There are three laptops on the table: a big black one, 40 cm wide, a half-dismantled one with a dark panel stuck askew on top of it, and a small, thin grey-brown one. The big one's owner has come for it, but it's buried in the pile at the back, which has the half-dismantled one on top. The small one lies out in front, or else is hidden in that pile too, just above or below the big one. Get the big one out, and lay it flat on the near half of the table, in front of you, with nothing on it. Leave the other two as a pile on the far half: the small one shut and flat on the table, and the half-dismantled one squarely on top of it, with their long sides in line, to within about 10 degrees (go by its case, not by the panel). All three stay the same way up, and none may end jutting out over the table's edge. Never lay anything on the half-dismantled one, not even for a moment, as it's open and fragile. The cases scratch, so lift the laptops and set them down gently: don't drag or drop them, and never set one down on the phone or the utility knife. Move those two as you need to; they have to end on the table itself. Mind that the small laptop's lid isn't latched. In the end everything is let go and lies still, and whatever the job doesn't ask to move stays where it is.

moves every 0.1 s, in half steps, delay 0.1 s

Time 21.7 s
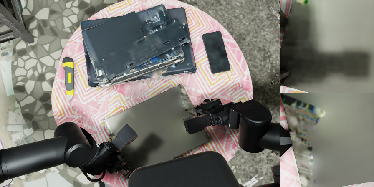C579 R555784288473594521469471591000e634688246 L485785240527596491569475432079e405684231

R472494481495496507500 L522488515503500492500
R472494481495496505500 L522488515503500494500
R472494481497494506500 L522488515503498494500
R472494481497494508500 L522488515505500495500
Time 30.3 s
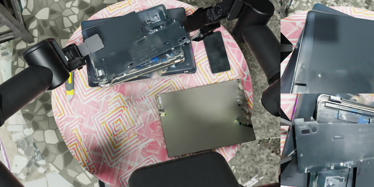C579 R547774360461592502459481589055e590689286 L447775334510593535547526416000e415669256

R485512494 L512516501
R478502495 L518506504500502498500
R481500494500498502500 L520500504
R485498494 L520498502500502496500
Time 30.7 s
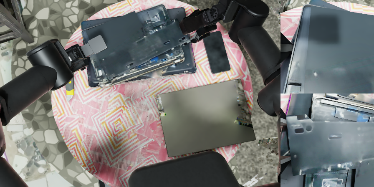C579 R544776359461592502459481589055e588689286 L449777335511593535546526415000e417671257

R482496496500498504500 L522496503
R478496495502496504500 L526496503
R474494495501496506500 L532494504501504494500
R470492495501496506500 L538492504501506492500
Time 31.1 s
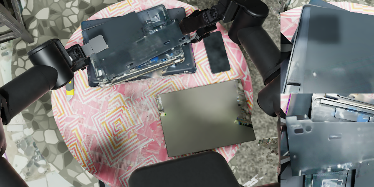C579 R544776359461592502459481589055e588690286 L449777335510593534547526415000e417671257

R470492495501496506500 L538492504501506492500
R470492495501494506500 L538492504503504492500
R470492495501494506500 L538492504503504492500
R470492495501496506500 L538492504503504492500
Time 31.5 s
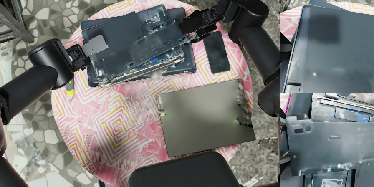C579 R544776359461592502459481589055e588690286 L449777335510593534547526415000e417671257

R470492495499496506500 L538492504501506492500
R470492495499494506500 L538492504501506492500
R470492495501494506500 L538492504501504492500
R470492495501496506500 L538492504503504492500
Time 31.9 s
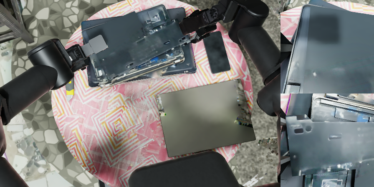C579 R544776359461592502459481589055e588689286 L449777335511593534546526415000e417671257

R470492495501496506500 L538492504503504492500
R470492495501496506500 L538492506503504492500
R456480497501494508500 L553480512503508490500
R442470499503492510500 L570468518506510487500
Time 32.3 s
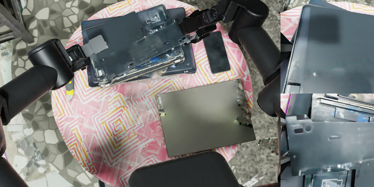C579 R544776359461592502459481589055e589690286 L449777335511593534547526415000e417671257

R442462497503492512500 L568460518506508487500
R444454495503492512500 L568452518506508487500
R456454483503492512500 L577446509506510487500
R465456472503492512500 L586444502508510487500
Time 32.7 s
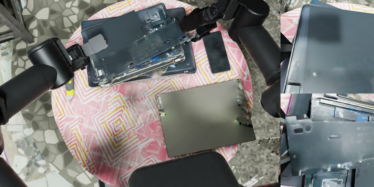C579 R544773359462592502459481589055e592690284 L449774334510594534547525415000e416669257

R486468450503494512500 L602454486508512485500
R498478433501494512500 L614464473506512485500
R509486421501496512500 L625470460504512484500
R512486415501496512500 L626470456506512487500
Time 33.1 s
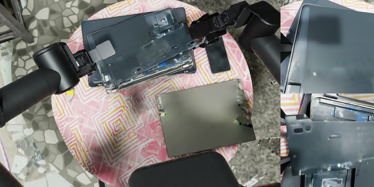C579 R552770351461592503460480590055e607691276 L457771327511593534545526415000e414668255

R514486413499494512500 L626472452506512485500
R516486413499494512500 L624474452506512485500
R516486413501496512500 L622472454506512485500
R518488412499496510500 L622472452504512484500
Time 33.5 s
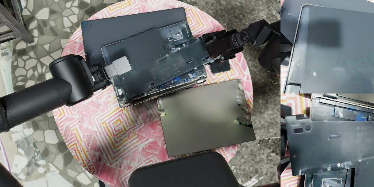C579 R565769337460592504463480591055e623688263 L470771316512593534543526414000e414670255

R521490410497496510500 L623472450504510486500
R520490412499496512500 L620474452506510487500
R520488412499498512500 L620474452504510484500
R521488410497496510500 L617474447504510486500
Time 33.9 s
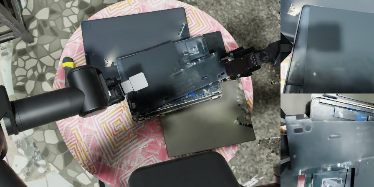C579 R578769323460592506466479592055e636679253 L483771304513593534540526412000e417674255

R520488412497496510500 L615474447504508486500
R521488410499498512500 L615476447504508486500
R521488410499498512500 L611476447504508486500
R521488410495498511500 L611476445502508486500
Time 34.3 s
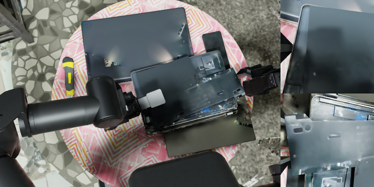C579 R591769308460591507469479593055e645663248 L496771292513593534538527411000e423680256

R518490412495498511500 L607478444502506486500
R520490412497498512500 L607478446502506486500
R509492421497498512500 L596478453501504488500
R502494430495500511500 L587478462501504488500
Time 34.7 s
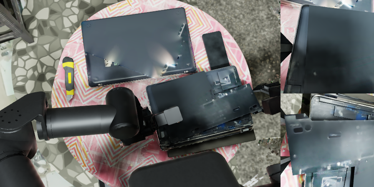C579 R604769294460591508471479593055e647648249 L508771280515593532535526410000e430687256

R486498448494500513500 L571486478504502486500
R474506461497498512500 L562494487504500486500
R460506477498496514500 L551498498503500488500
R456508483498496514500 L544498503503500488500
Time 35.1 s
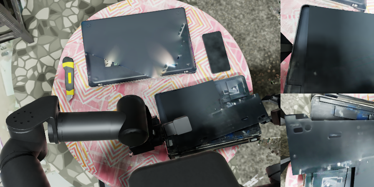C579 R611772287461592508472480594055e647645249 L514773274516593532533525409000e434691256

R451502488498496514500 L541490509503500488500
R449496490498498514500 L541486509503500488500
R451490490498498514500 L541482509503498488500
R451488490500496514500 L541478509503498488500
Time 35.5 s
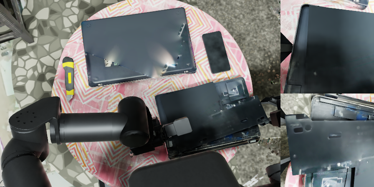C579 R611774286461592507472481594055e647648248 L514776274516594532533525409000e435692255

R453488490500496514500 L543478507503500488500
R453488490498496514500 L541478509503500488500
R451488490498498514500 L541478509503500488500
R449488490498498514500 L539476509503500488500
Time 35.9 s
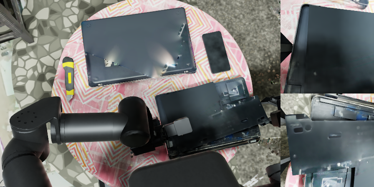C579 R611774286461592507472481594055e647648248 L515776274516594531533525409000e435692255

R449486490498498514500 L539476509503500488500
R451486490498496514500 L539476509503500488500
R451488490500496514500 L541478509503500488500
R449488492500496514500 L539478509503498488500
R449486490498498514500 L539476509503498488500
R451486490498498514500 L541476509503500488500
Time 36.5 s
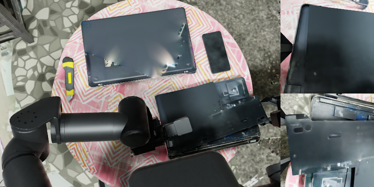C579 R611774287460592507472480594055e647648248 L515776274516594531533525409000e435692256

R451486490498496514500 L541478509504500486500
R455500493499496512500 L539488509503500488500
R459512493499498512500 L539498511503498488500
R470508495501498510500 L527500509503498492500
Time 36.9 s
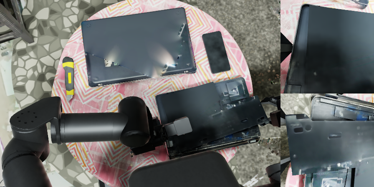C579 R611776286461592507472481594055e647649248 L515777275516594531533525409000e435692255

R482498498501498506500 L520494504503500494500
R500496502500500502500 L505496505502500496500
R518500504500500498500 L492500503502498500500
R526498505 L484496502
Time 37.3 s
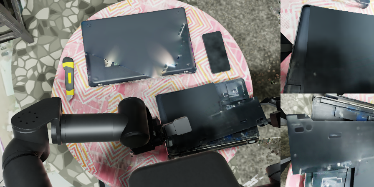C579 R612777286460591507472481594055e647651247 L515778275516593532534525409000e435692255

R532496504 L476496497
R520466502 L484466498
R510440501 L494436499
R482426516494502497500 L477418527
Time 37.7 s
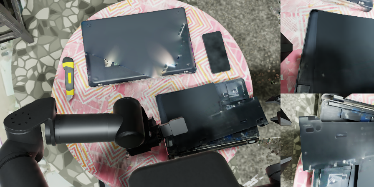C579 R616772287461592508472480594055e647647248 L511773274515594532534525409000e431690255

R460426530490506497500 L452420551502502498500
R429454560488510497509 L424452578506502499500
R412488576487514494509 L411482590508502499500
R395498584488516499512 L401496591506500501500
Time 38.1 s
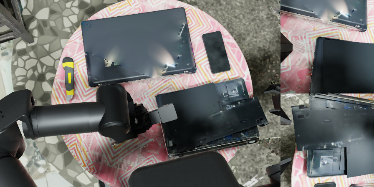C579 R608762295465594501478491597060e645641252 L500762285518593533533526409000e422679256

R395496586488516499507 L403496589504500500500
R395494590488516499510 L400498593506500501500
R390490594490518501507 L398500593506500503500
R392490596490518501510 L397500591506500503500
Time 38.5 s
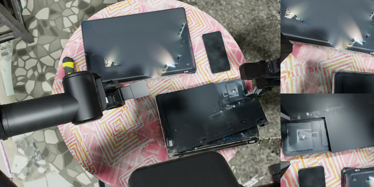C579 R589764310470595492489504599072e642669249 L482761303519592535531528409000e411668252

R397494591488516499507 L398500593
R397496591486516496510 L397500591504500500500
R399496589486516496507 L397500591506500501500
R401496587486514496510 L395500590506500503500
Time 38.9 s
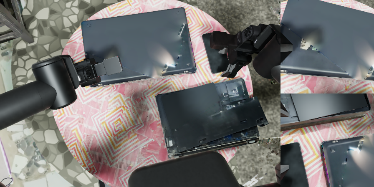C579 R569764327472595485502516599083e623689263 L462761322520590538530531410000e407662250

R404498583485514494507 L397500591
R423512570489512495507 L416516577504500500500
R443526554492510497500 L437530559
R477536525494506497500 L467544524
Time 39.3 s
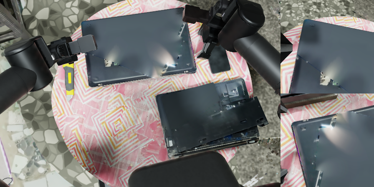C579 R552766341473594479511525596092e601692279 L444763339520589540529534410000e409662252

R493534509 L489544505
R502520502 L500528496
R500506500 L500512498
hold
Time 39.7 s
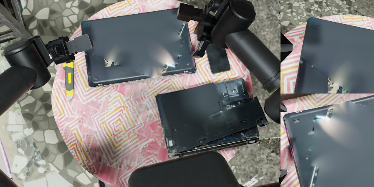C579 R550772343474594477513527595093e594692282 L441769341520590540529534410000e412666254

hold
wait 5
Re514478514
Re525454527
R510498503e524442535
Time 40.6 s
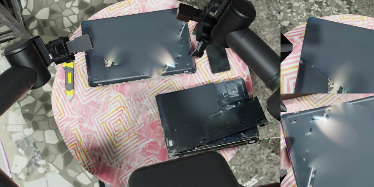C579 R548772343471593477513528595093e595690283 L441769341520590540529534410000e412667254

R510500503e518436536
R521498512505500495500e513428540
R531494526509504493500e509418541
R535494530509506491500e501412544
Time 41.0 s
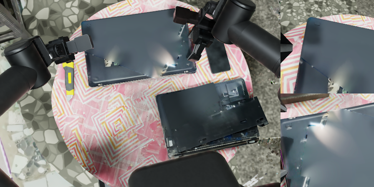C579 R546772340471592474510530595093e596681289 L441769341520590540529534410000e412667254

R528498521507506493500e488402549
R522498515504506496500
R526498517504508496500e492422537
R524498515504508496500e492426535
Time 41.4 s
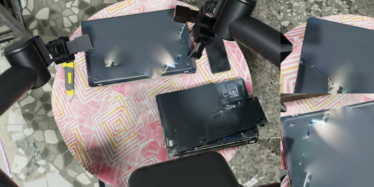C579 R546772341472593475509529595093e596677292 L441769341520590540529534410000e412667254

R528498517507508495500e493434529
R532498522507510495500
R535496524507510495500
R532496520504510496500e500454518
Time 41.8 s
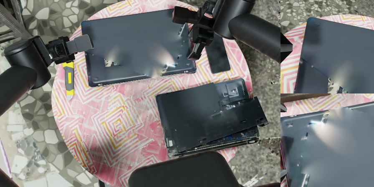C579 R546772341473593475508528595093e595673294 L441769341520590540529534410000e412667254

R530498518504510496500e500456518
R534498522507510495500
R535496524507512495500
R534496522504512496500
